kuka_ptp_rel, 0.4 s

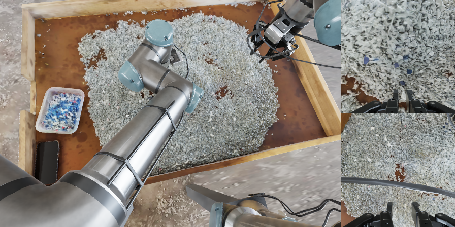R joints 67 -83 93 -100 -90 38, 548 -389 250, 0 0 -100, 87 48 0, 34. L joints 47 -55 86 -122 -90 -143, 594 -55 42, 1 0 -100, -98 -19 -1, 16. Camera 252 19 730, 28 -14 -95, -20 -98 9

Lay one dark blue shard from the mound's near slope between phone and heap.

R: GRIP(34.3)
L: PTP_REL {A1 -0.20, A2 1.14, A3 0.42, A4 -1.57, A5 0.00, A6 -0.20}
L: GRIP(16.2)
